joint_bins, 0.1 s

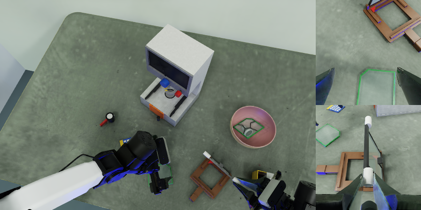R joints -6 76 33 -16 -50 -50, 282 -200 90, 37 73 -58, 86 -50 -7, 12. L joints -39 94 53 -13 14 21, 288 18 72, 26 -54 -80, -90 -44 1, 82. Camera 159 7 787, 40 10 -91, 24 -97 -1

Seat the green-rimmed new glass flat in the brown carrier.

128 128 128 128 128 128 18 133 121 115 129 132 137 240
